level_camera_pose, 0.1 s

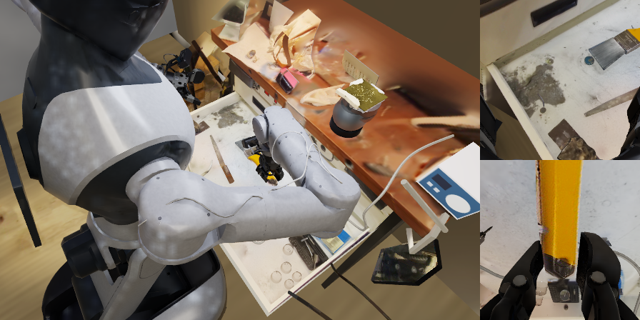R 105 861 526, 3 100 -8, 90 1 44, 32. L -129 738 819, 94 34 -3, -3 0 -100, 120. Camera 933, 0 82 57, 100 0 0
R526715382503600492590501544032 L468684455594534497497500400120

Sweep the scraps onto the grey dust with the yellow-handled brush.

R533714376504599490590501544000 L468684455594534497497500400121
